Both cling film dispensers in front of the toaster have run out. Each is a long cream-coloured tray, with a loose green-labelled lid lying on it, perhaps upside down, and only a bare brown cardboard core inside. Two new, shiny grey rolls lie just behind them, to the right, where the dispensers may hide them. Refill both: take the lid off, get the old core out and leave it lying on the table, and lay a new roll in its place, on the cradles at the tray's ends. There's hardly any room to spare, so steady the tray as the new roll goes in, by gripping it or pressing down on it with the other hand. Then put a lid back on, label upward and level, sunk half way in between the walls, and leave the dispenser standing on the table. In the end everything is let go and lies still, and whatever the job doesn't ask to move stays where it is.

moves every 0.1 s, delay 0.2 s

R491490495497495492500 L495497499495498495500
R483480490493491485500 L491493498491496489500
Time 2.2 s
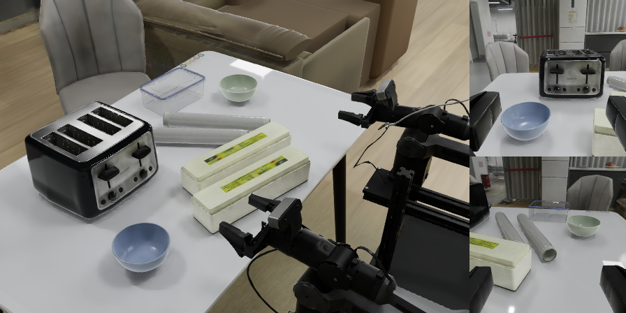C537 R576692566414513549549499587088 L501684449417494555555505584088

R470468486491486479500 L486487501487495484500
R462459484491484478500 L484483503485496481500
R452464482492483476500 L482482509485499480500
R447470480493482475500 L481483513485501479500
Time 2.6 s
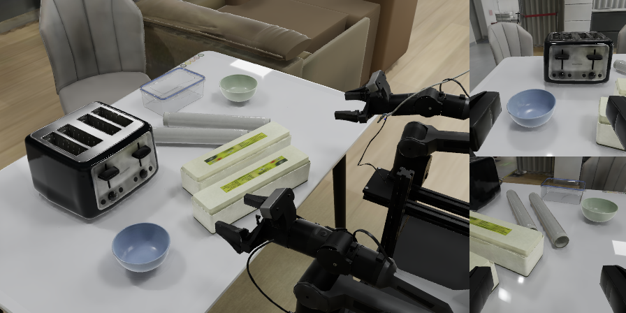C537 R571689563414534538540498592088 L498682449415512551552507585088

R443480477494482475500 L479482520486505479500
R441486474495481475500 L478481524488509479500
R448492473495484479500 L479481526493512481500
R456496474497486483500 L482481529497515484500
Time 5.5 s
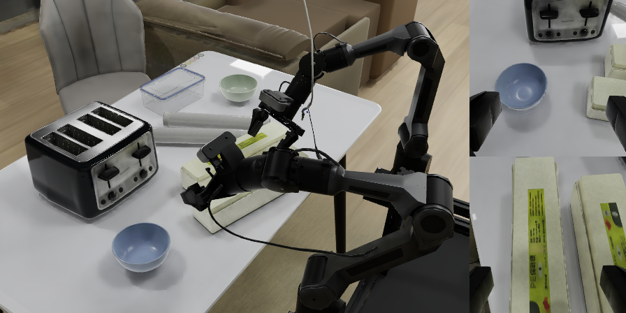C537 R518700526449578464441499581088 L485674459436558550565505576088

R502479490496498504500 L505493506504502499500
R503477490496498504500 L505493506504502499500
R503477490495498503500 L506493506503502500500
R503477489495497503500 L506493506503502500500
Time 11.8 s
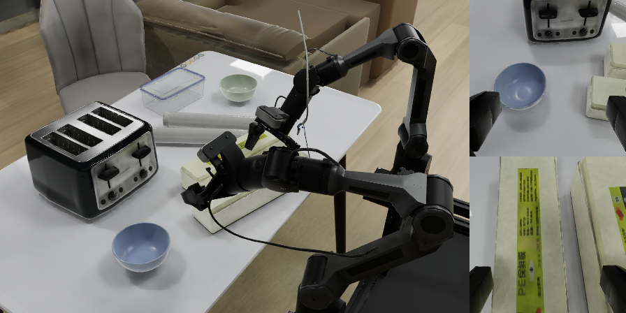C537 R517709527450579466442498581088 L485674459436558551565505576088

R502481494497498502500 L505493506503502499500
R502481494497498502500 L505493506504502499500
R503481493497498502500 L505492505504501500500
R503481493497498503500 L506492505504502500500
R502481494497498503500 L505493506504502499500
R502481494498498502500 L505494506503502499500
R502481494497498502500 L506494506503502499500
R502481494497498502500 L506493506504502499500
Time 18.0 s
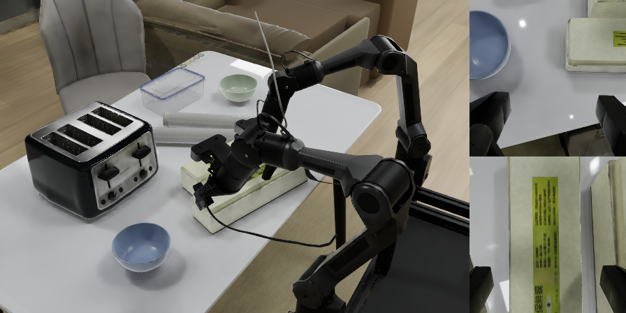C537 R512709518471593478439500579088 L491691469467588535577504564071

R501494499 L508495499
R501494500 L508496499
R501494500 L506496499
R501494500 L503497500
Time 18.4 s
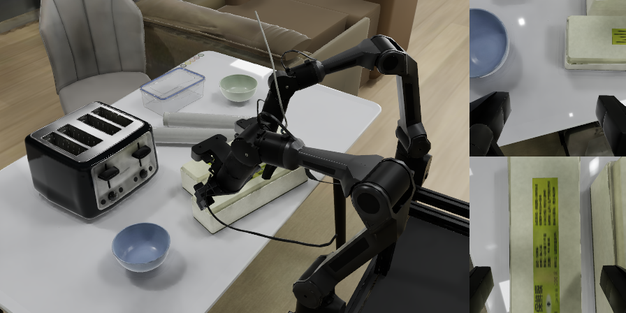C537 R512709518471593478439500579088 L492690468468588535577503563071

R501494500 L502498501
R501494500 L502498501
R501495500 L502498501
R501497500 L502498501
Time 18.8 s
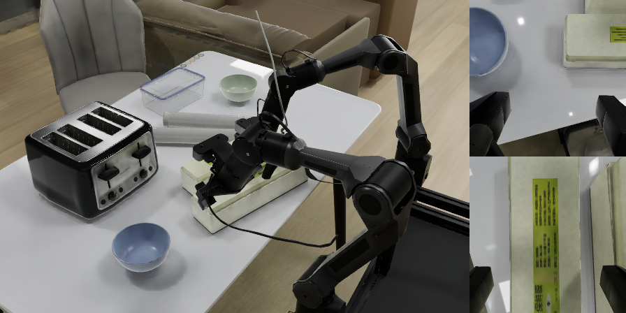C537 R512708518471593478439499579088 L492690468468588535578503563071

L502498501
L502498500
L501498500
hold
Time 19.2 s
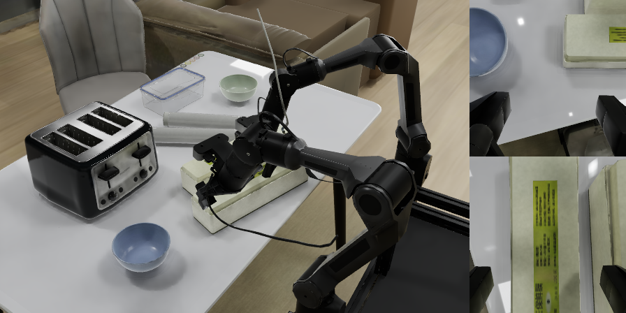C537 R512707518471593478438499579088 L492690468468588535578503563071

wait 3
R500510500
R499520500
R499524500
R498525499
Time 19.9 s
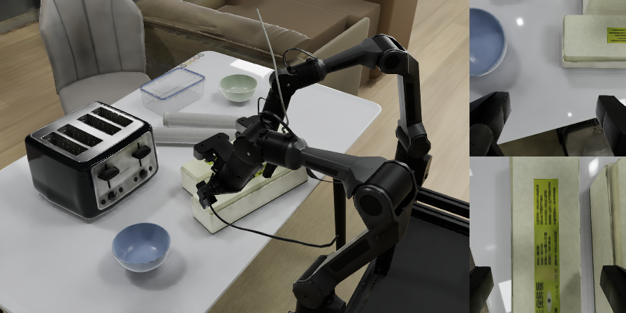C537 R512709518471593478439499579088 L493690469469588535578502563071

R498522499
R498518498
R499513498
R499510498
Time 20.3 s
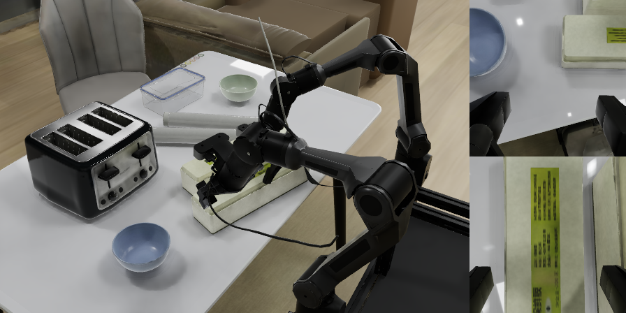C537 R512713518470593479438498579088 L493690469469588535578502563071

R499509498
R499509498
R499509498
R499509498
R499509498
R500507499
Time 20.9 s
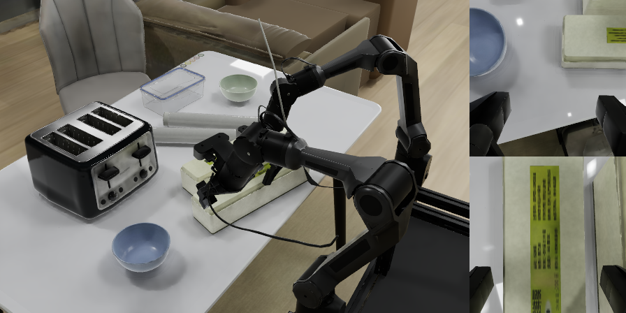C537 R512714518470593479438498579088 L493690469469588535578502563071

R500504499
hold
hold
R500501500499500500469
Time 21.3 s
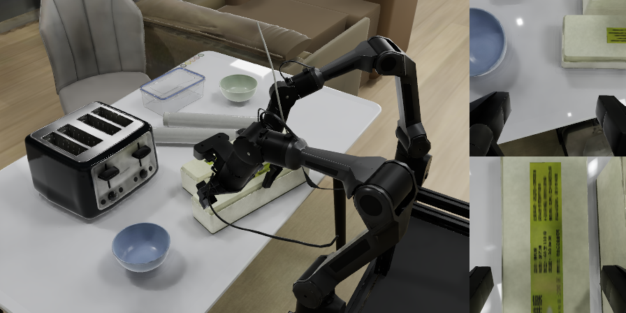C537 R512716518470593478438499579088 L493690469469588535578502563071

R500501500499500500469
R500501500500500500483
R500501501500501500488
R500501501500501500488
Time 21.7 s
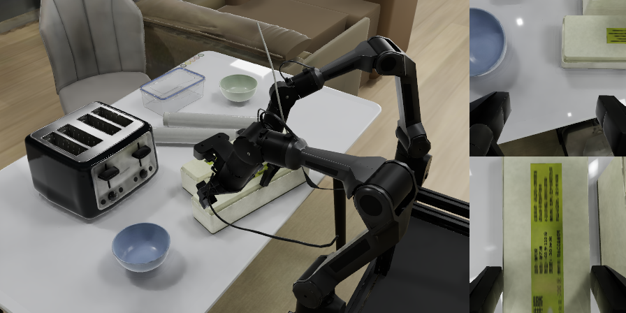C537 R512716518470593478438499579070 L493689469469588535578502563071

R500501501500501500488
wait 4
R500489501
R501478501
R501466500
R501455501
R498453521500503501490
R496457540500506501490
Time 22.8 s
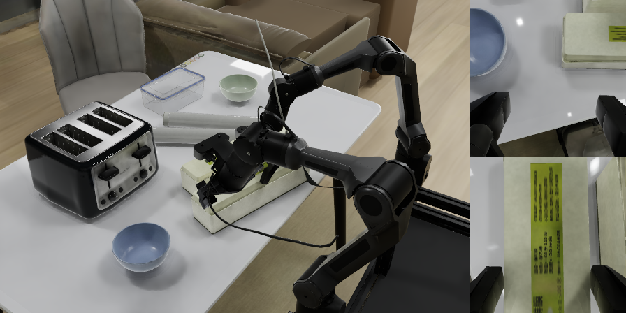C537 R512711518472593478439501579070 L493689469469588535578502563071

R495470564501511501490
R495480579501514501490
R500487584500515501490
R504488584500515501490
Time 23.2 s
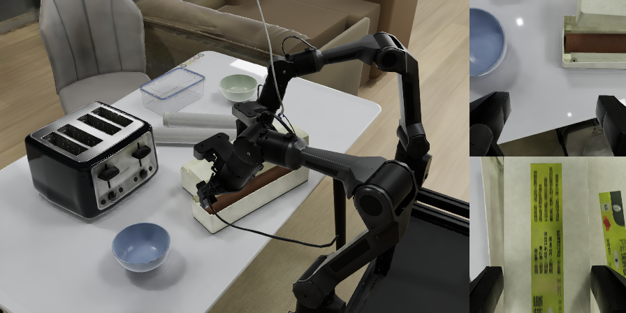C537 R510703534469593481449500586070 L493689469469588535578502563071

R510489581500515502490
R515489579500514502490
R521489578499514502490
R526490577499515502490
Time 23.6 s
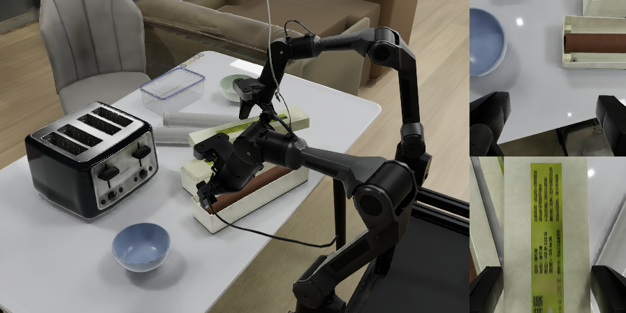C537 R511703563466593488466500594070 L493689469469588535578502563071

R532490574499515501490
R537490572499515501490
R542490568499514502490
R545490566499514502490
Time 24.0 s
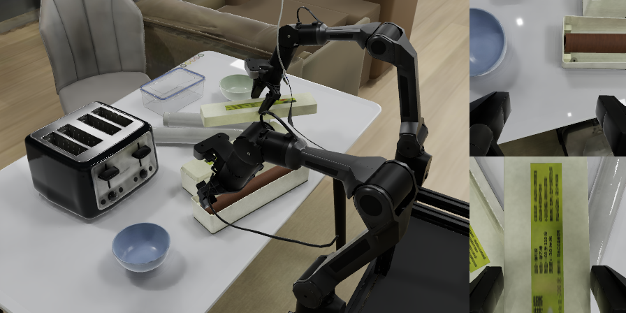C537 R519703586463593494482499598070 L493689469469588535578502563071

R550490562500514502490
R554490559500515502490
R558490555500515502490
R561489552500515503490
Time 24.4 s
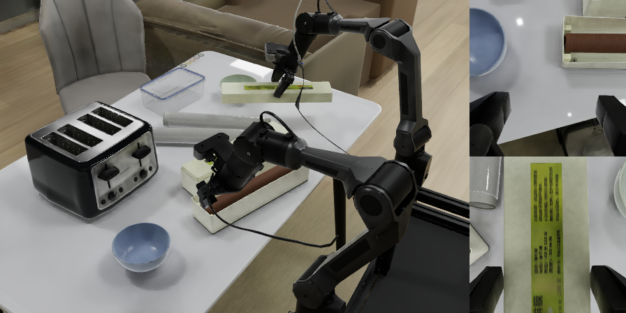C537 R536702613462592503504499600070 L493689469469588535578502563071

R564493546500515502490
R566497542499514502490
R552521529499511500490
R537543520499507499490
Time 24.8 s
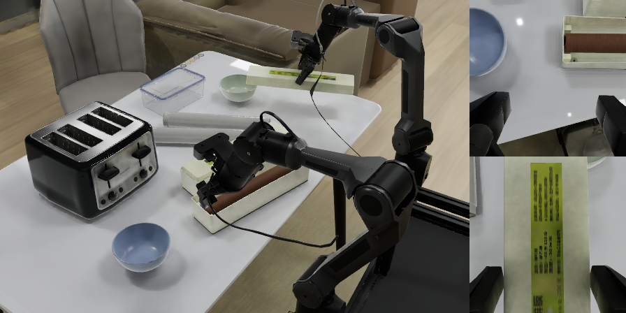C537 R557703631462592511523498597070 L493689469469588535578502563071

R519556510498504498490
R506559504
R501545502
R499532501
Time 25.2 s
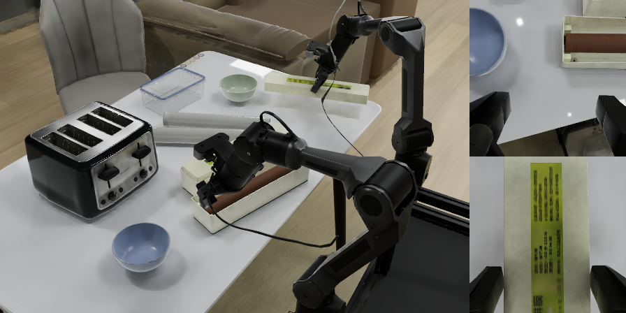C537 R567720635466593512529498596070 L493689469469588535578502563071

R499515501
R499504500
hold
hold
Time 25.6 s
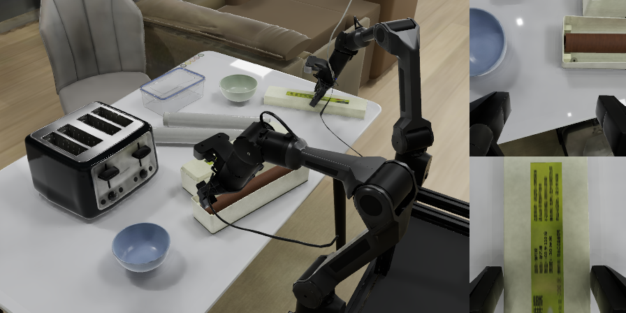C537 R567728636465593513530498595070 L493689469469588535578502563071

hold
R500500499499499500519
R500500499499499500519
R500500499499500500512
hold
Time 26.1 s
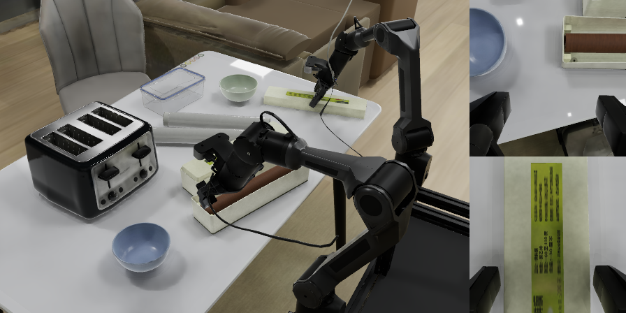C537 R566728636465593513529498596087 L493689469469588535578502563071

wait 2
R500482499
R500465498
R498442497499499500460
R497425494500498499460
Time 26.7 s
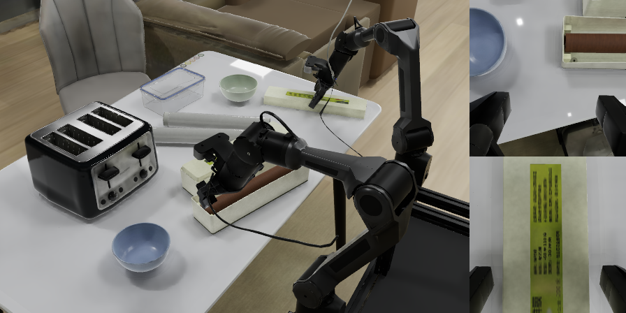C537 R566725636464593513530499595087 L493689469469588535578502563071

R478434481500493499460
R458450467499489498478
R443474454499485498491
R438487447499484499500
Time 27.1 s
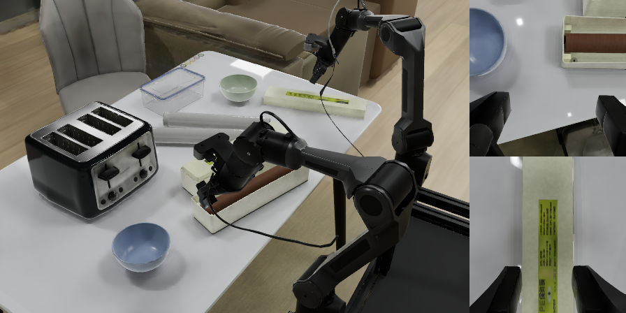C537 R560705633464593510525499597032 L493689469469588535578502563071

R441493443500484499500
R444494442501484499500
R448493439501485499500
R451493437501485500500
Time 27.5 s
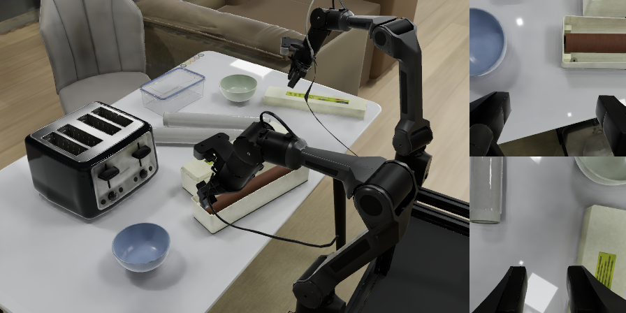C537 R539704615464593501505501600031 L493689469469588535578502563071

R455492434502485501500
R458492433502485501500
R462492430503485502500
R466492428503485502500
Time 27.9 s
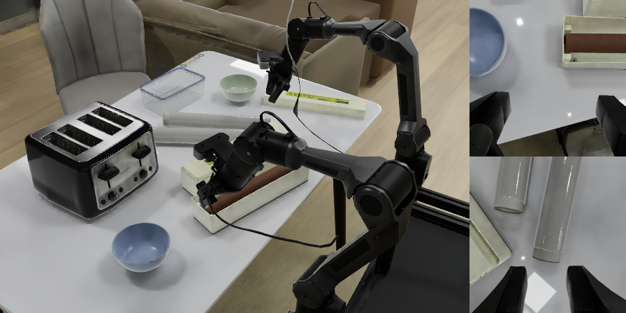C537 R523704592466594493487502599031 L493689469469588535578502563071

R472491426503485502500
R477492425502485502500
R482491424502485502500
R485491423502485503500
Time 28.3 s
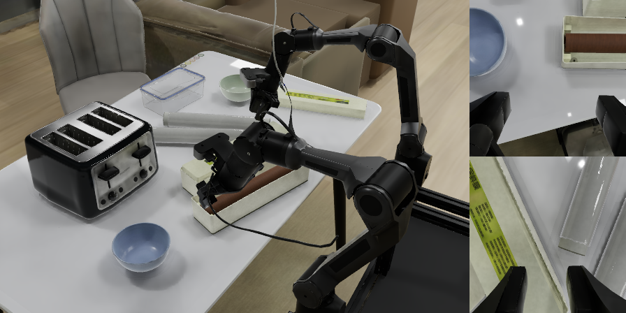C537 R514704570467594488471502596031 L493689469469588535578502563071

R491491422502485503500
R494490422502485504500
R500495422501485504500
R504499423501485504500
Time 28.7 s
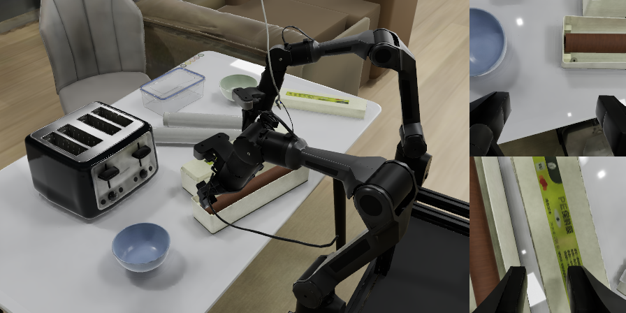C537 R511704543471594482454503589031 L493689469469588535578502563071

R504514445501489504500
R503527465502493503500
R499522486502497503500
R497511495501499503500
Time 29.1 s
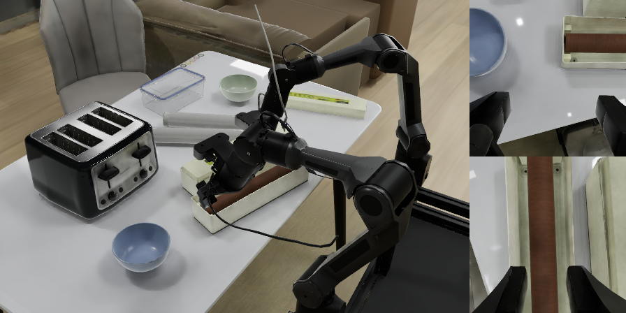C537 R513707519473593477440502580031 L493689469469588535578502563071

R496502499501500503500
R496498500
R497497500
R497498500
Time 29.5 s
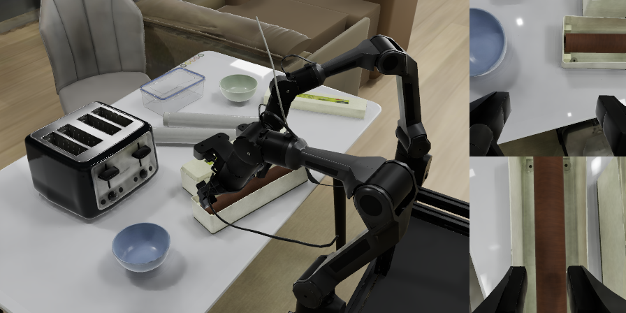C537 R513712517472593477439501579031 L493689469469588535578502563071

R497498500
R497498500
R497497500
R497498500
R498498500
R498498500
R499498500
R499498500
R498498500
R498498500
R498497500
R498505500501499501506
R498512500501499501506
R498517500
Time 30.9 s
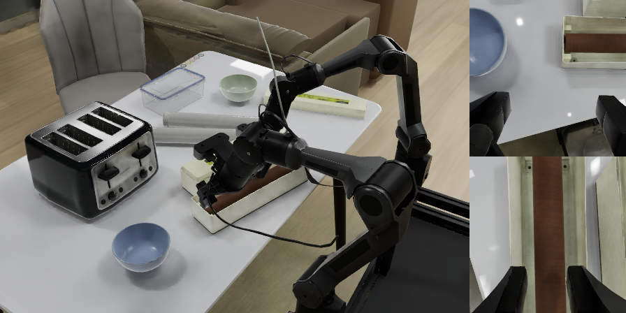C537 R513712517472593477439501580033 L493689469469588535578502563071

R498519500
R498517499
R497515499
R497513499
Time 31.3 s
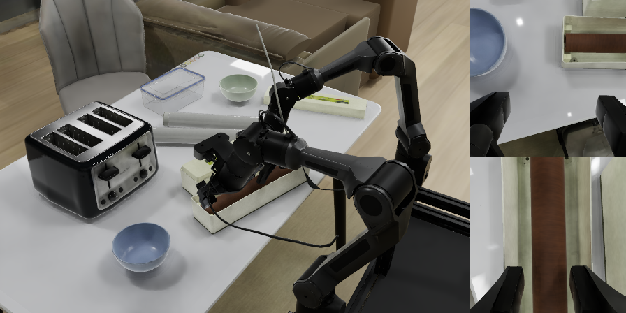C537 R513718518472593478439501579036 L493689469469588535578502563071

R498511499
R498508499
R498506499
R499504499
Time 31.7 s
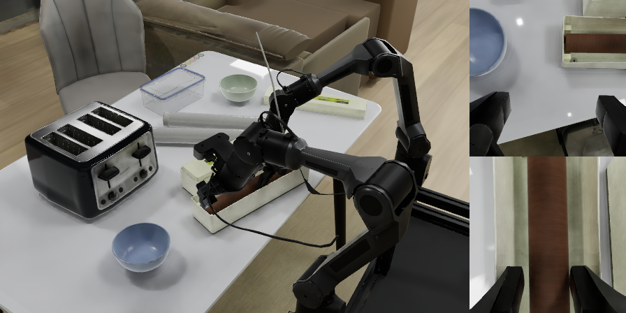C537 R512722518472593478439501579036 L493689469469588535578502563071

R499502500
hold
hold
R500501499501500501486
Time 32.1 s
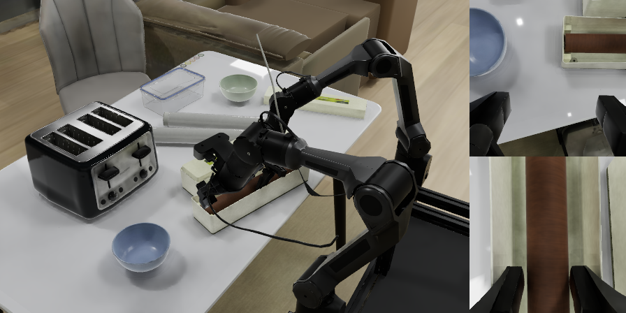C537 R512723517471593478439500579036 L493689469469588535578502563071

R500501499501500501486
R500501499500500500490
R500501499500499500490
R500501499501499500490
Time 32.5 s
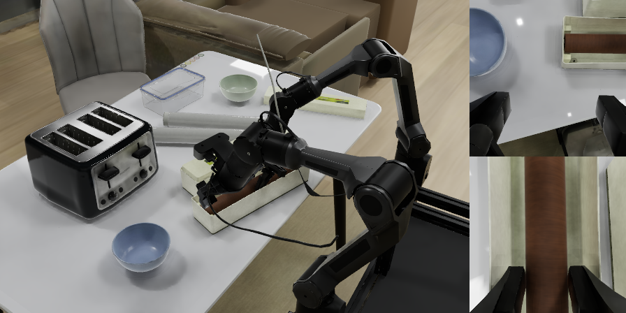C537 R512723517471593478439500579033 L493689469469588535578502563071

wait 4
R500489499
R501478499
R501469500
R501462501
R500450501
R501442501
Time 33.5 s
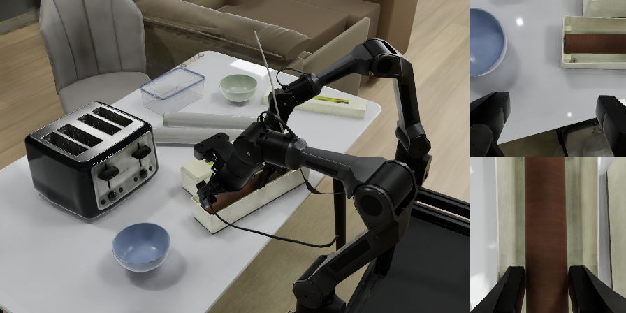C537 R512718517473594478439501579033 L493689469469588535578502563071

R492446523499506502490
R484455545499511503490
R478471566499516503490
R477482578499518503490
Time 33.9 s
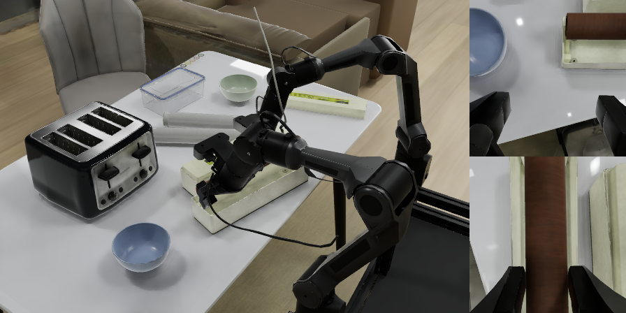C537 R509703521470593478441500581033 L493689469469588535578502563071

R480491581499518502490
R484495580498518502490
R490494579498517502490
R494493579498517503490
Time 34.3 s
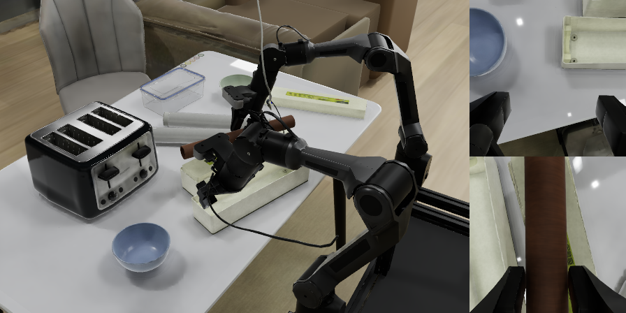C537 R502700548464592485460499592033 L493689469469588535578502563071

R499492580499516504490
R503491580499516504490
R508490579499516504490
R512490579499516504490
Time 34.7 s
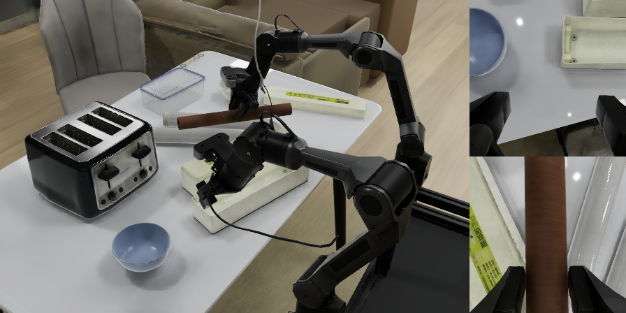C537 R500701571461592491477500597033 L493689469469588535578502563071

R517490578500516504490
R521489577500516505490
R525497573500515504490
R528505570500514503490
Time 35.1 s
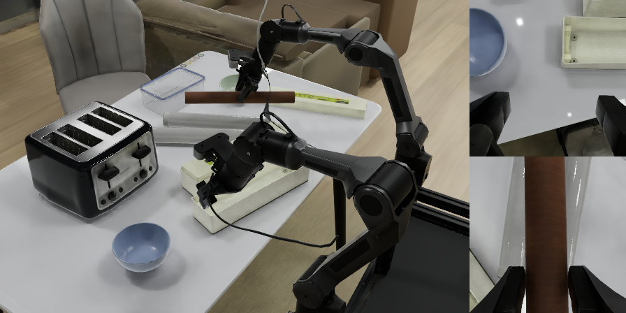C537 R505702601458591500499500600033 L493689469469588535578502563071

R521528550500510499490
R512547533501507497490
R504552517501504497490
R500550507502501497490
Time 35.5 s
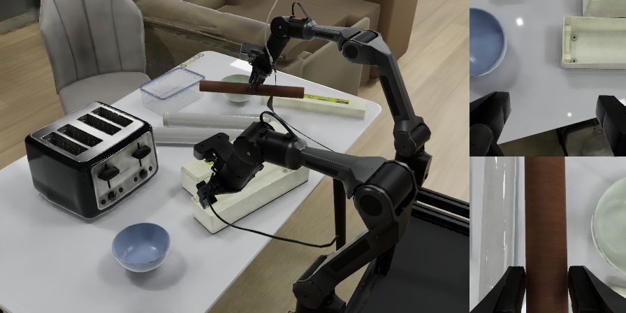C537 R514713619461592504513501599033 L493689469469588535578502563071

R499535505
R497522504503499501490
R497506504503499502490
hold
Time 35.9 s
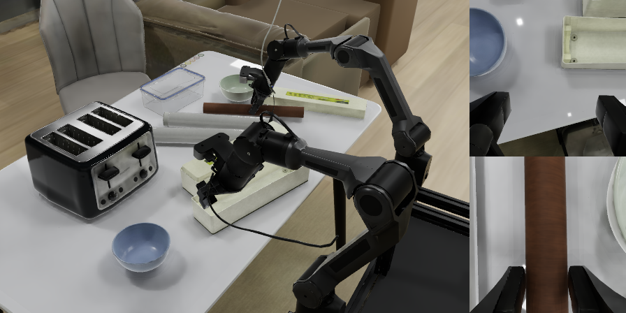C537 R514729620465594504514501599033 L493689469469588535578502563071

hold
hold
R500500501501500501514
R501500501501500501513
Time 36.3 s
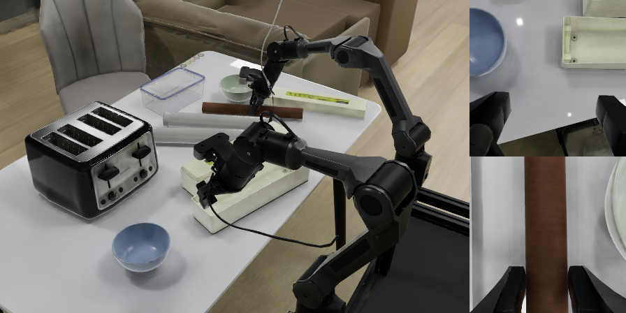C537 R514729621464593505514500599033 L493689469469588535578502563071

R501500500500500500508
R499493500
R498489501
R498488501
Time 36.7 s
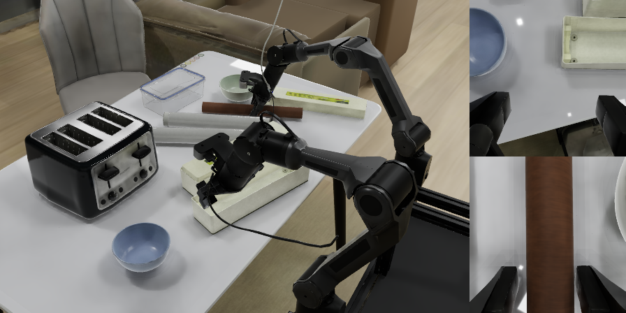C537 R514733621465594504513500599045 L493689469469588535578502563071

R498474501 L502500514499500498500
R498459501 L503499527497499496500
R498437499501500504500 L508503543496498495500
R498420498502500506500 L512508552494497495500
R479423487503500509513 L513524549494497495500
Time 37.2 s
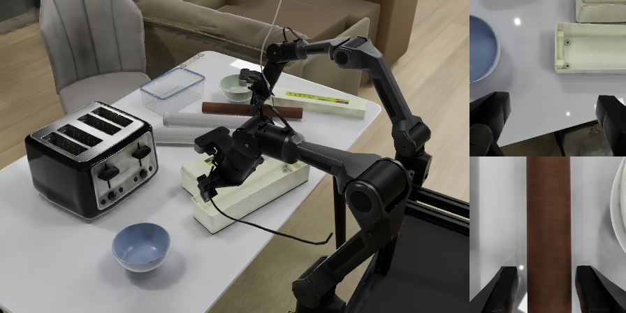C537 R514728621465594504513501599045 L494689477471589535578501562071

R461435476503499511513 L511538541493497496500
R448457463503499511506 L505543524494497498500
R442472455502498510500 L500541513496498499500
R442483452501498510500 L498526503
